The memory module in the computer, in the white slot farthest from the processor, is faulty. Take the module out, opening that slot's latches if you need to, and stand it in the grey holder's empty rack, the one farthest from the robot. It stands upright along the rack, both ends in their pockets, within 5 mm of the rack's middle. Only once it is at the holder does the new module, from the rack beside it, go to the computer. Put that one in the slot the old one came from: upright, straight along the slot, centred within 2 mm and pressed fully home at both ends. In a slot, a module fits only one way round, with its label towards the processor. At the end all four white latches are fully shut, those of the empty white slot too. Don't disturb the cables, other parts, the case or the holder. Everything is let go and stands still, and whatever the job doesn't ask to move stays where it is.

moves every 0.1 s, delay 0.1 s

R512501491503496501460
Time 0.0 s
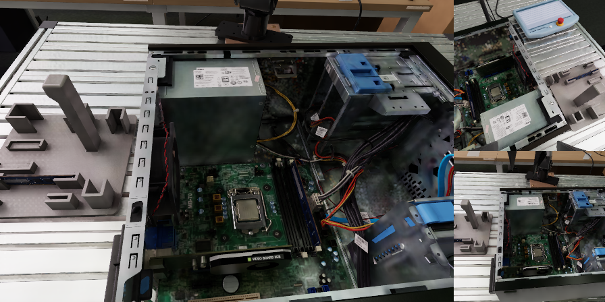C552 R494537336481568429404502528073

R524502482506492502460
R531504478509490502460
R533510478512489501462
R531515482515490502483
R529515485515491502500
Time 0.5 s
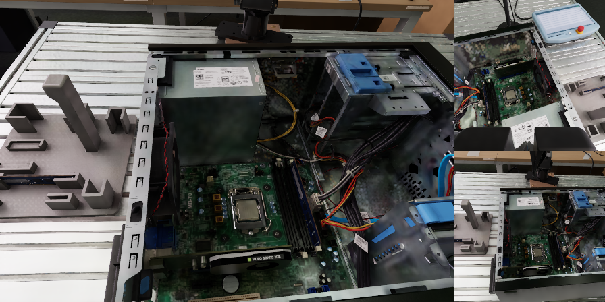C552 R506535326489571430401499514000

R531514485515490503500
R532514485515490503500
R529514487514490503500
R529519487515489504500
R529524488517489504500
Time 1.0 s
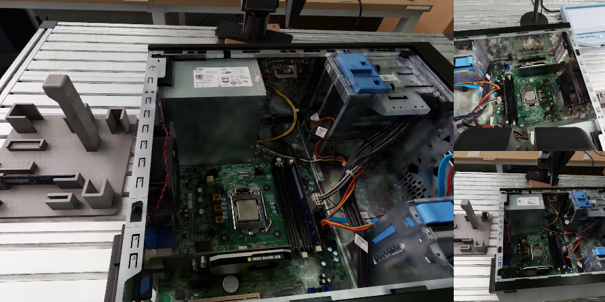C552 R518536317496577437400496500000

R527524489516490504500
R519536495515492504500
R510547503515495505500
R504548506513497505500
R500554506512498504500
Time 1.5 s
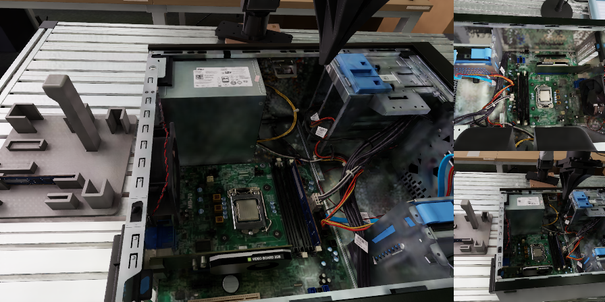C552 R527543312500585447401493489000

R499557503510499504500
R498554502508499503500
R497554500507500503500
R497551499505500503500
R497545499504500503500
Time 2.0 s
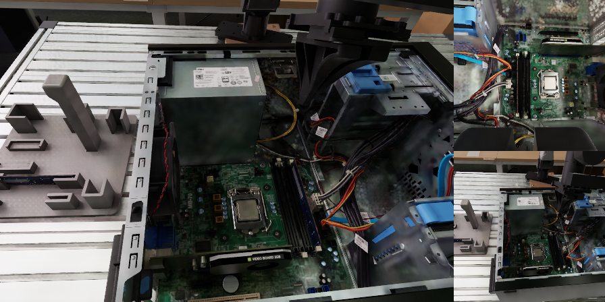C552 R526562314497590456401491488000

R497541500504500502500
R497536500504500502500
R497534501504499502500
R497529502504499502500
R497527504504499501500
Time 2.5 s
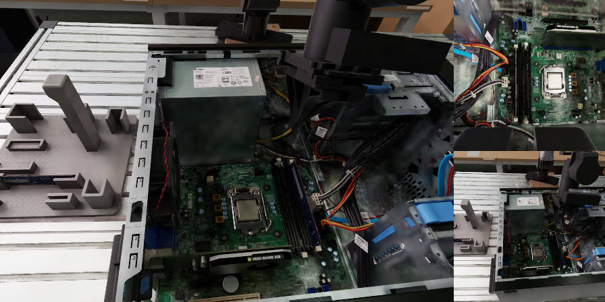C552 R525572314496591458401490487000

R497525504504500501500
R498525505504500501500
R499525505505500501500
R498525506505500501500
R497526506505500501500
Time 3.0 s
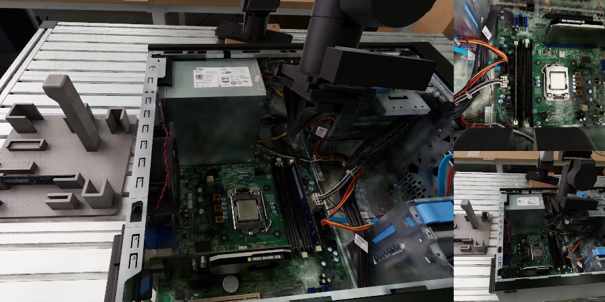C552 R525575314496591458401490487000

R497525507505500501500
R498522507505500501500
R498519506505500501500
R498517506505500501500
R498516507505500501500
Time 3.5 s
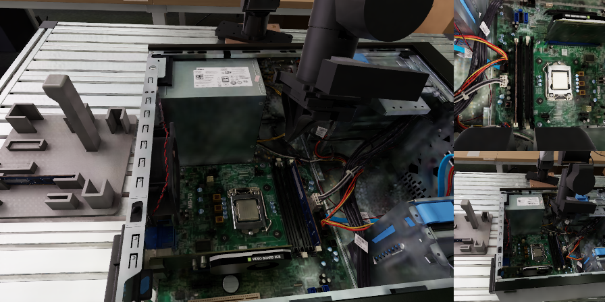C552 R525577314496591458401490487000

R498516507505500501500
R498516507504500501500
R498514506504500501500
R498510505503500501500
R499503501
hold
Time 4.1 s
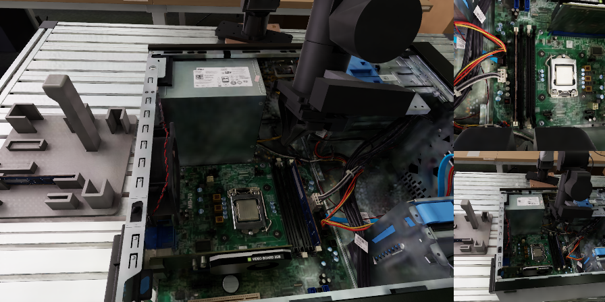C552 R525581316496592462401490487000

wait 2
R499505500
R498509500
R497511500
R497510499
R498510497
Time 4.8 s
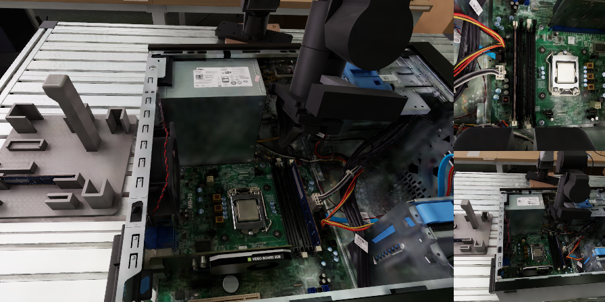C552 R524584317495593462402489486000

R499510497
R500510497
R500510498
R500509498
R500506498
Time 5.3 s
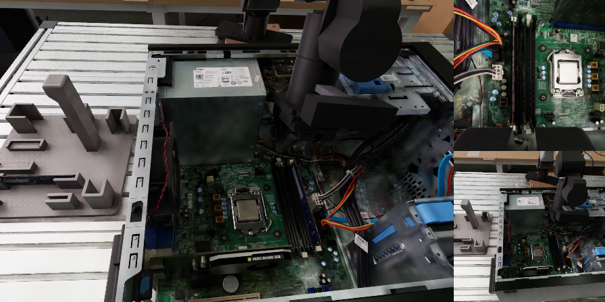C552 R524587316495592462402489486000

R500504498
R500502498
R500502498
R500502499
R500502499
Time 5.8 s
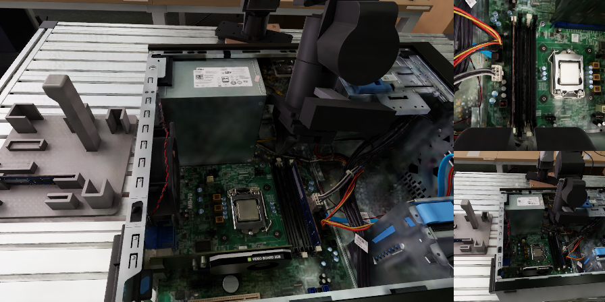C552 R524588316495592462402489487000

hold
R500500496
R501499493
R501497490
R502493486
R502489485
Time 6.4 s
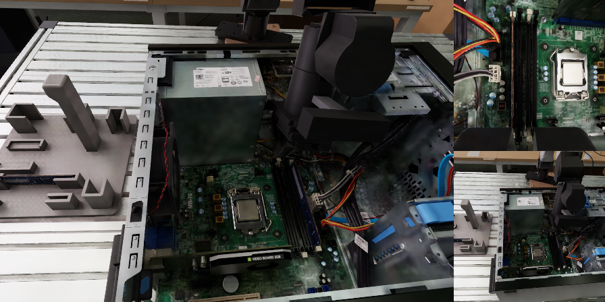C552 R524590316495593464402489486000

R502489483
R502489483496500499500
R503488480495500499500
R503487477494500499500
R503487476494500499500
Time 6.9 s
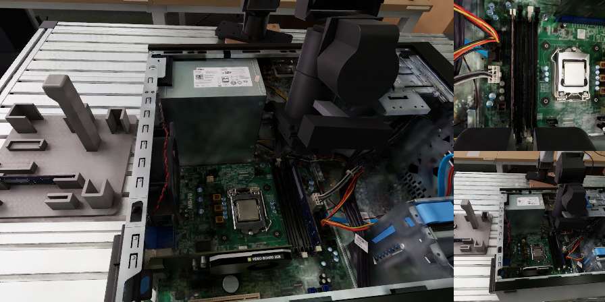C552 R524590316494595468402489486000

R503488476492500499500
R503488476491500499500
R503488476490500499500
R503488476490500499500
R503488476490500499500
R503488476490500499500
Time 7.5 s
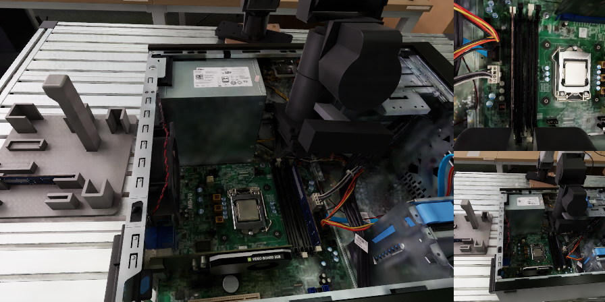C552 R524590315494595470402490486000

R503489478491500499500
R502491482492500499500
R502491483493500499500
R501493492493500499500
R501494500493500499500
R501485500493500499500
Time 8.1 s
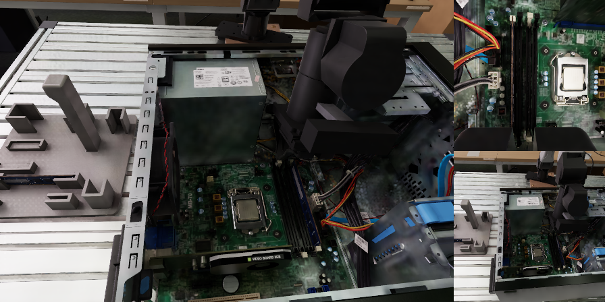C552 R524589314494594468402489486000

R500477500493500499500
R500469500495500499500
R501461499495500499500
R501462498496500499500
R501465499497500499500
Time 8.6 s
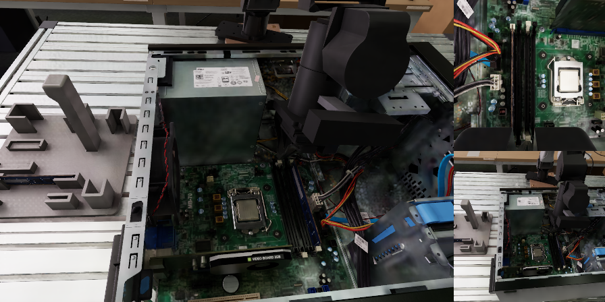C552 R524585311495593463401489487000

R500477504500500499500
R500491507504500498500
R502498498504499496500
R503503487502499495500
R503510485502499494500
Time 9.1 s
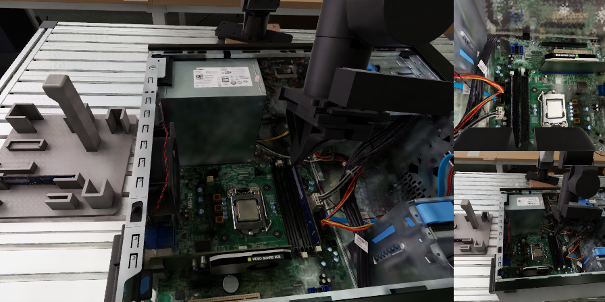C552 R525573298498585447401490489000

R505516484503498494500
R505516483503498493500
R506513482502498493500
R506512480501498493500
R507513480501498493500
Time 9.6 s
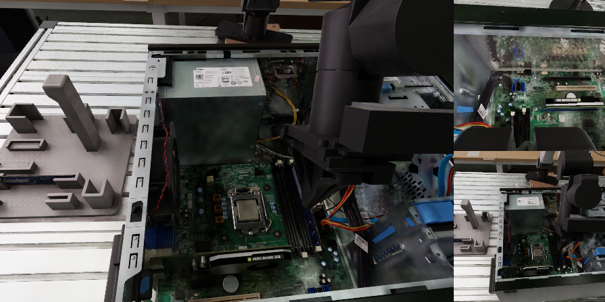C552 R526574282504579439401496487000

R507515483502498493500
R506520488505499495500
R505523495508500496500
R504523500509500497500
R503526507511500497500
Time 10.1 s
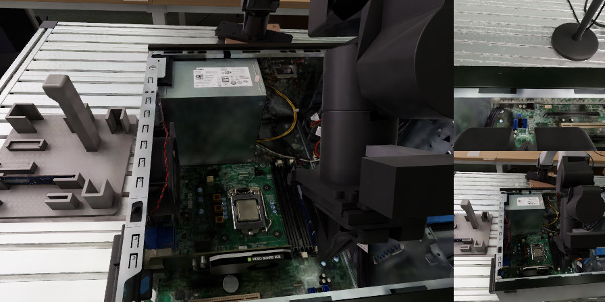C552 R528574267509572432401499486000

R503528512512500498500
R502529515513501498500
R502529518513501498500
R501529520513501498500
R501530522513500498500
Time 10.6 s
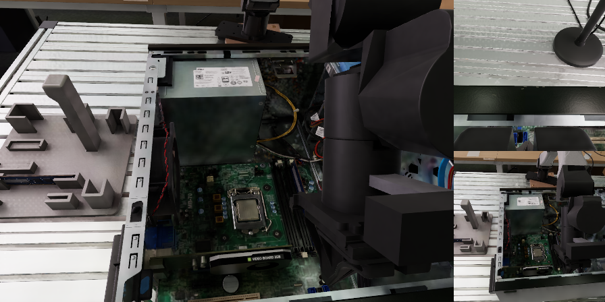C552 R529577264509572431401499486000

R501530521513500499500
R501531521512500499500
R501529521512501499500
R501527522512501499500
R501527523513501499500
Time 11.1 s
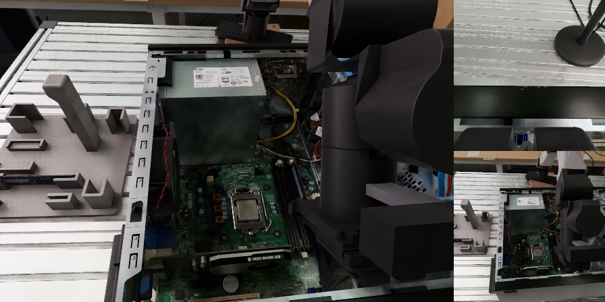C552 R529578263510571431401499486000

R501528525514501499500
R501528525514501499500
R501527525514501499500
R501526525513500499500
R501523523512500499500
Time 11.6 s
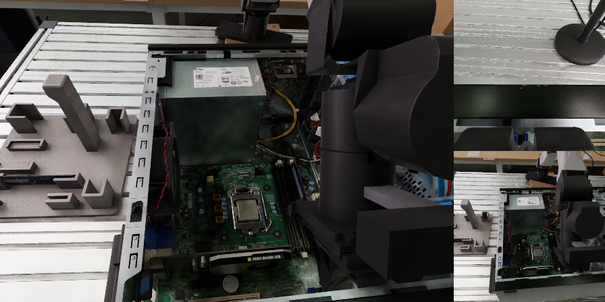C552 R529580264510573433401500486000

R500518519510500499500
R500509512507500500500
R500503507503500500500
R500500502
R500498499
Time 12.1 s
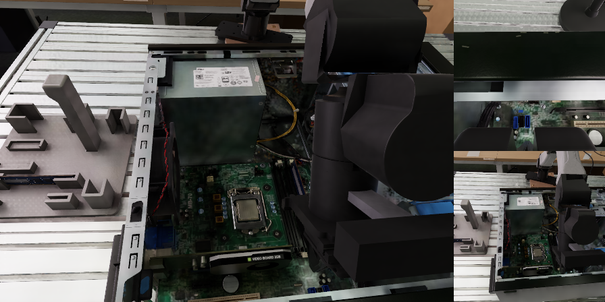C552 R529585270510579440401502487000

R500497499
R500497499
R500497499
R500497499
R500497498
R500496498
R500496498
R500496498
R500496498
R500496498
R500497498
R500496498
R500501498
R500505498
R500510498
R499513499
R499511502
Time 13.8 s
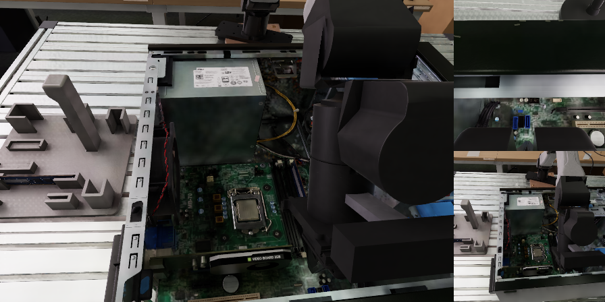C552 R529587270510579439401502487000

R499510504
R499506507
R499499507
R498496509
R498497512
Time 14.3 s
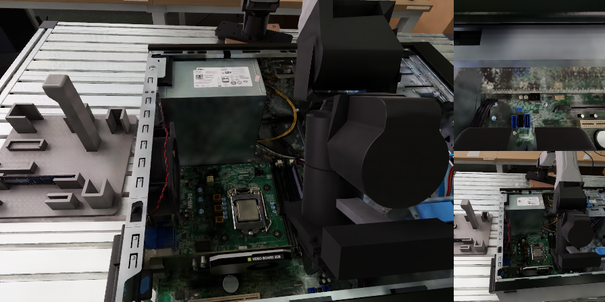C552 R529591270510578438401502487000

R498497515
R498497516503499500500
R498498515504499500500
R498499514505500500500
R498500513505500500500
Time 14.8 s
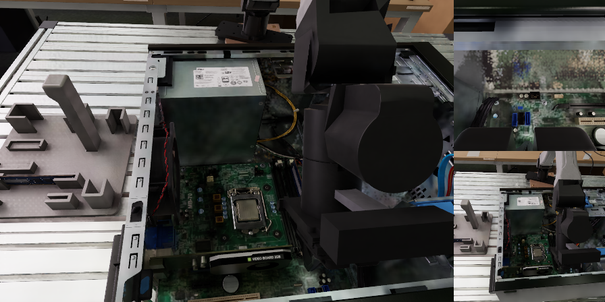C552 R529590271510576436401502486000

R498500512505500500500
R498500512505500500500
R498500512505500500500
R498501511505500501500
R498503509504500501500
R498504506503500501500
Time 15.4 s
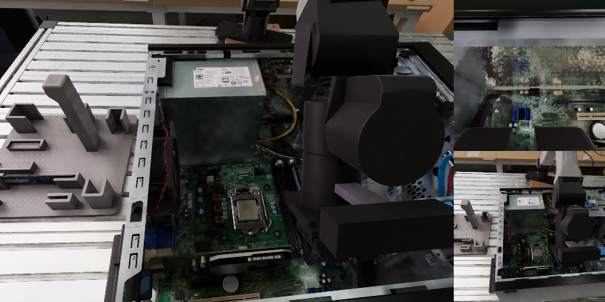C552 R529589273510578438401502486000

R499505505
R499505504
R499505504
R499505504
R499505504
R499505503
R499505503
R500505503
R500499499
R501493495
R500483498
R500477499
R501476497
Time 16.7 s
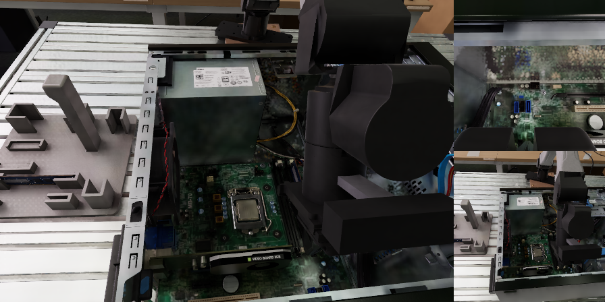C552 R528587276510581443401503486000

R501470492494500500500
R502464483489500499500
R502459477486500499500
R507460474486500499514
R510463474487500500512
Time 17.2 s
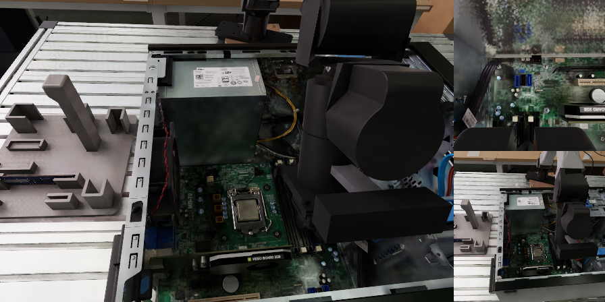C552 R528588284510588454401504487000

R513465473487500500511
R511468471486500500500
R513473471487500499500
R514476471487500499500
R513477469486500498500
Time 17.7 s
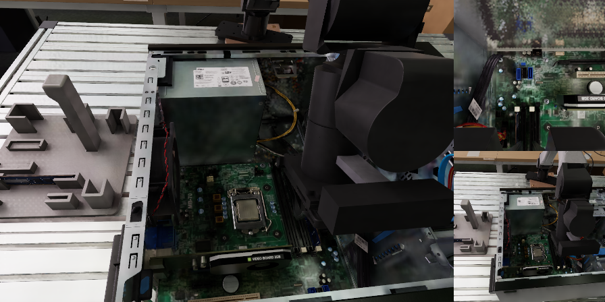C552 R529585287508590458401503487013

R512482467486501498500
R510485467486501498500
R510485465486501498500
R510485465485501498500
R510485464485501498500
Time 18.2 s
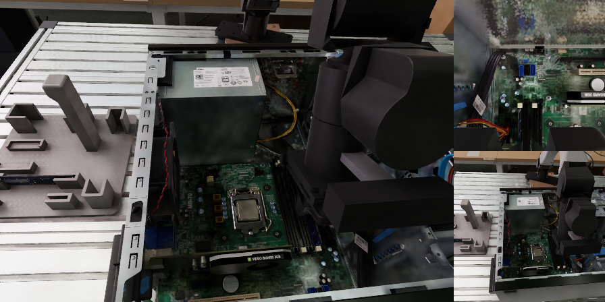C552 R529585288508591459401503487013

R510486464485500498500
R510486464485500498500
R510486464485500498500
R509487466486500498500
R507491471488500499500
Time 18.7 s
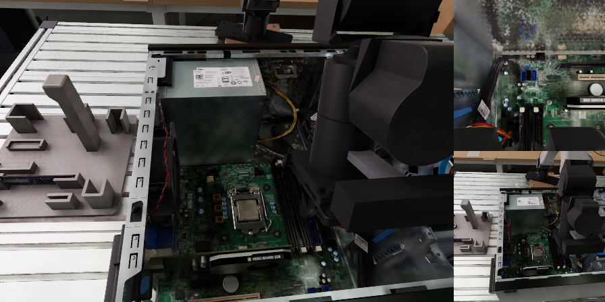C552 R530583286509589456401503487013

R504496478491501499500
R501497484493501499500
R499497488495501500500
R499496491496500500500
R499497495
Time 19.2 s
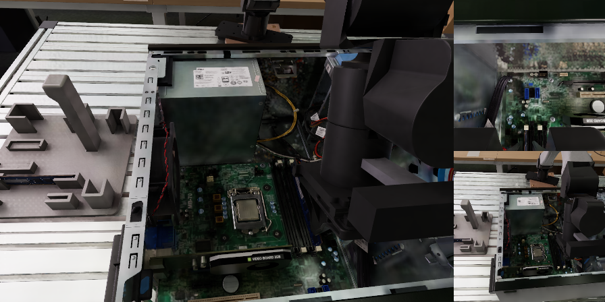C552 R532582279509585449401503487012

R499499498
hold
hold
hold
R499500502
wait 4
R500504501
R500507501
R501510500
R501513500
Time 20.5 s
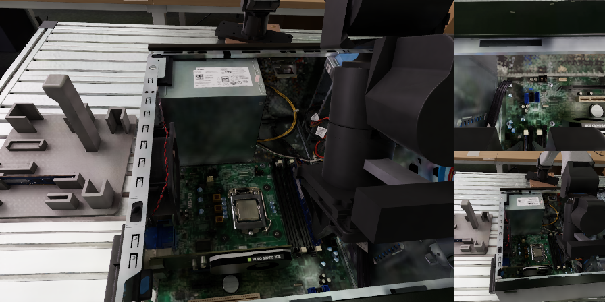C552 R532581278509584447401503487012

R501516501
R501519502
R501518502
R501514502
R501511502
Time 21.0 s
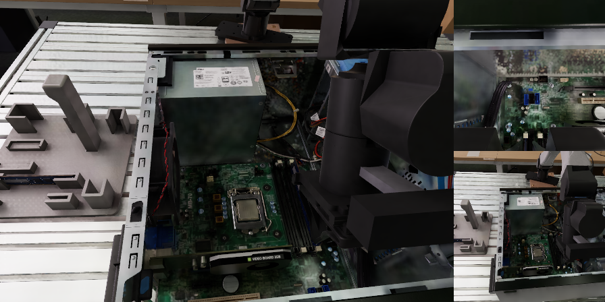C552 R532584278509584447401503487012

R501508502
R501508502
R501508503
R501508503
R501506502
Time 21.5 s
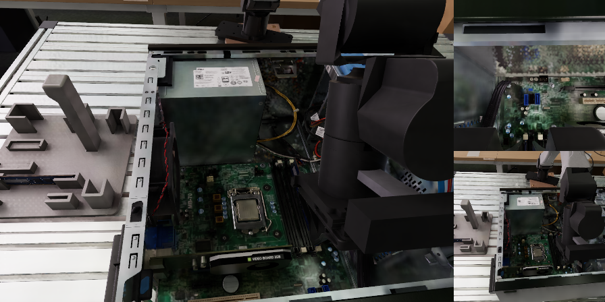C552 R532586278509585448401503487012

R501503500
hold
hold
hold
hold
R501499500500500500487
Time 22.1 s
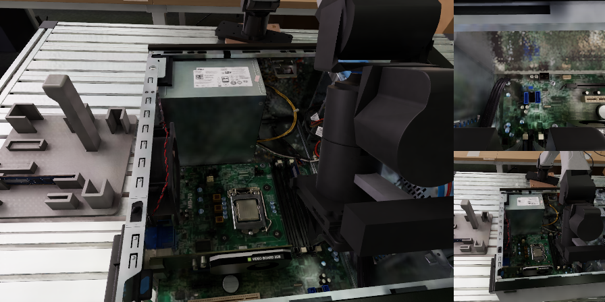C552 R532587279509585448401503487012

R500499500500500500487
hold
hold
hold
R499499500500500500514
R499499500500500500506
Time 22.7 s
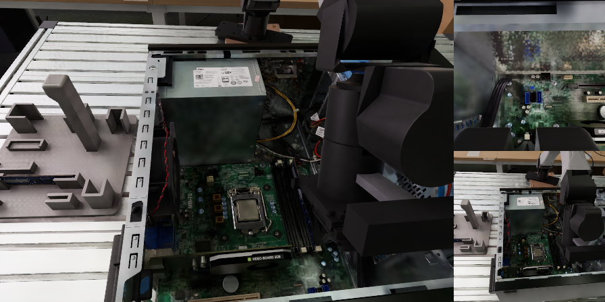C552 R532587279509585448401503487002

R499499500500500500505
hold
R499499500500500500506
R499499500500500500505
hold
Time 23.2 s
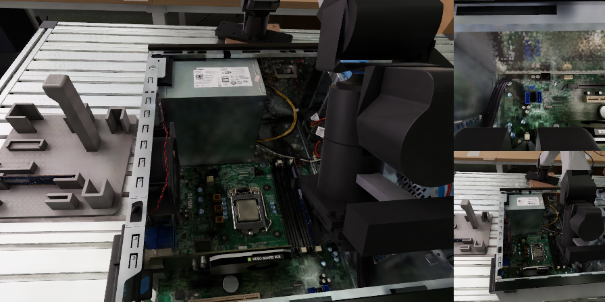C552 R532587279509585448401503487004

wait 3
R500500498
R501501497
R501502495
R501504496
R500505496
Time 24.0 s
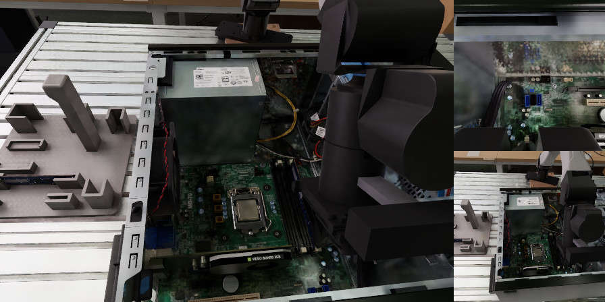C552 R533587277510585447401503487004

R500505497
R500505495
R501506494
R501506494
R501507496
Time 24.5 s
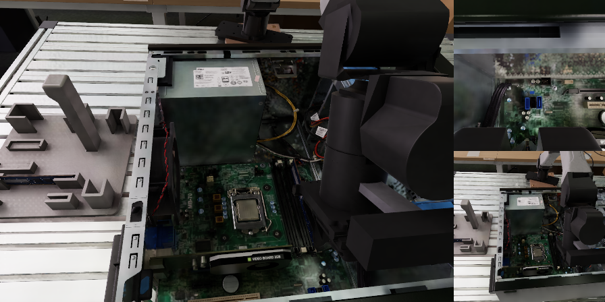C552 R533587276509585448401503487004

R500507497
R500507497
R500507497
R501507497
R500507498
R500507498
R500506500
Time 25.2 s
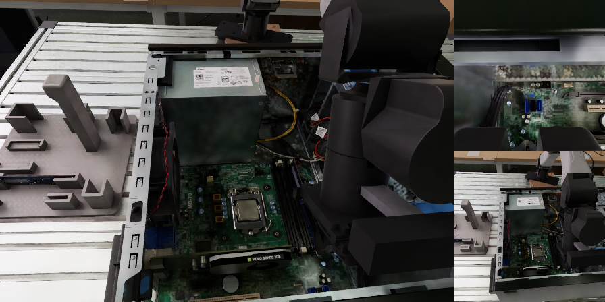C552 R533587275510585447401503487004

R500506501
R500506501
R500509500
R501512500
R501515500
R500518500502500500500
R500518501
R500521501
R501524501503500500500
R500524501503500500500
R500524500503500500500
R500524501503500500500
R501524501503500500500
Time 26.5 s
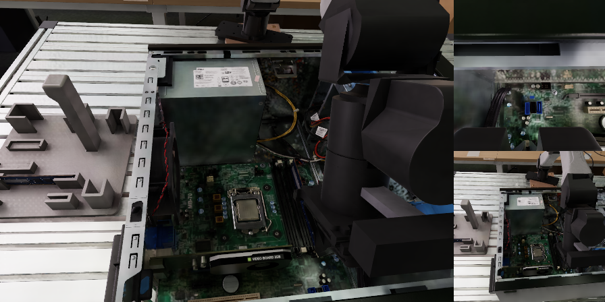C552 R533587275510584447401503487004

R500523500503500500500
R500524501503500500500
R500524501503500500500
R501524501
R500524501
R500511501502500500500
R499498502501500500500
R499492506501500500506
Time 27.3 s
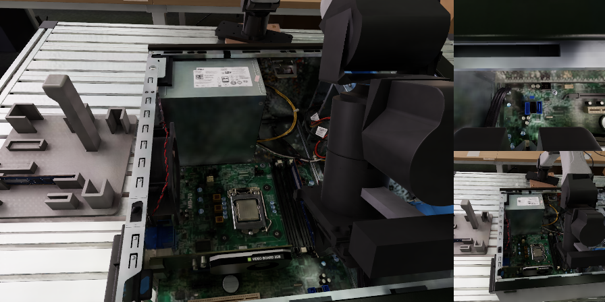C552 R533587275510584447401503487004

R499485509501500500506
R499479513501500500506
R500473516
R500471518
R500468518
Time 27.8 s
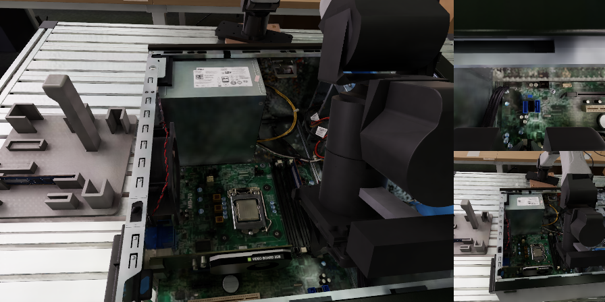C552 R532587276509585449401502487010

R499465528
R497464539
R498465534498500499500
R498464529495500499500
R499467527494500499500
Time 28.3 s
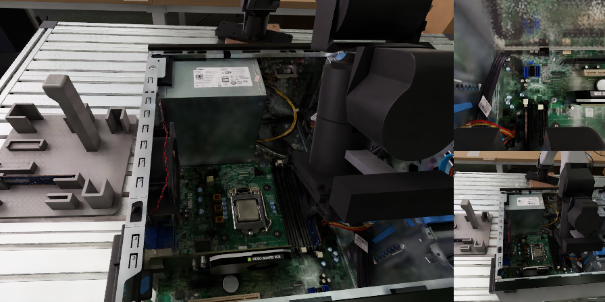C552 R531585288508588453401502487010

R498473537496500499500
R498475533496500499500
R498475523494500499500
R499476518493500499500
R500478515494500499500
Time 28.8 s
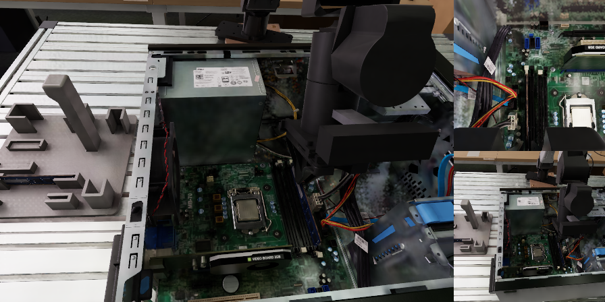C552 R530585301508589456401503487010

R500478513494500499500
R500478507494500499500
R500480506494500499500
R500482504494500499500
R500484506494500499500
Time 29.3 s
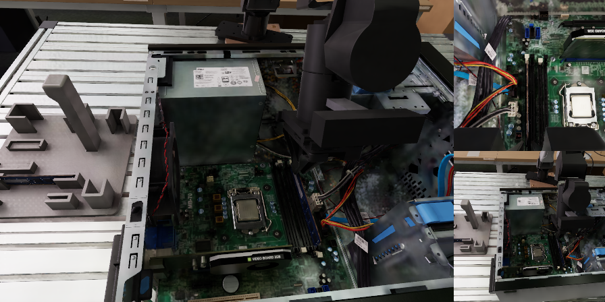C552 R530585305508589455401503487010

R500485506494500499500
R500484505494500499500
R500481502494500499500
R500478500494500499500
R500477500494500499500
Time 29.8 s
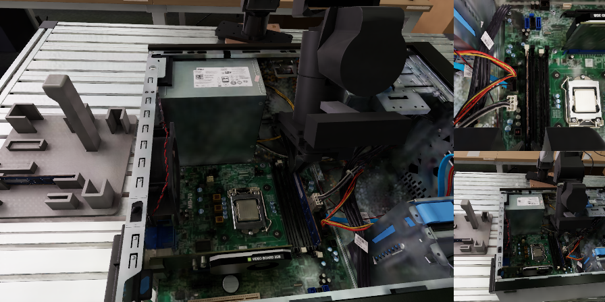C552 R530588307508589455401503487010

R500477501494500499500
R500477501494500499500
R500477502495500499500
R500479500495500499500
R500485500497500499500
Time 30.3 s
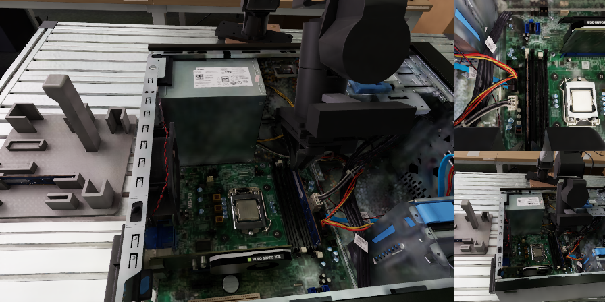C552 R530584306508587451401502487010

R500494501
R500501502
R500504503
R500503503
R500503503
R500503502
R500503502
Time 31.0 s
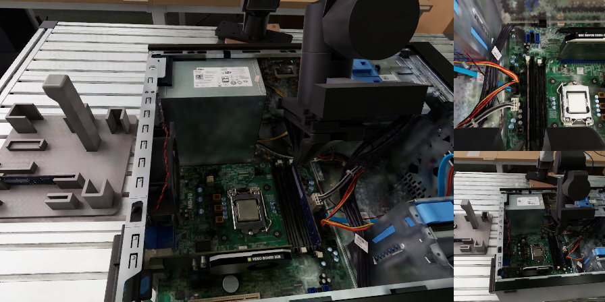C552 R530581306509586450401503487010

R500503502
R500503501
R500502500
R500502500
R500502500
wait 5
R500506500
R499509500
R499512500
R499513500
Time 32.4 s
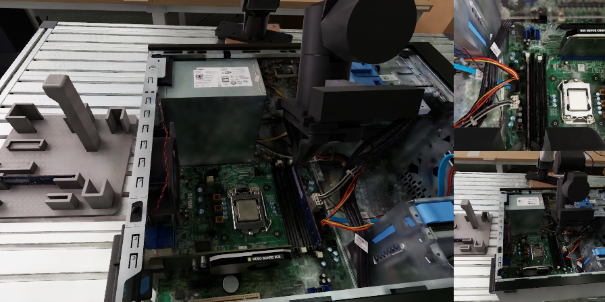C552 R530583307509587452401503487010

R499511498
R500509496
R500508495
R500508494497500500500
R500506495
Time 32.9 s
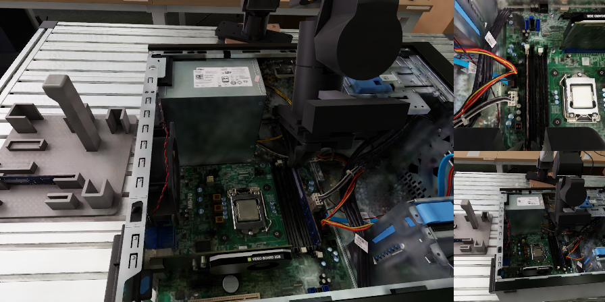C552 R530587308509588453401503487010

R500503495
R500501495
R500500495
R500500496
R500501496
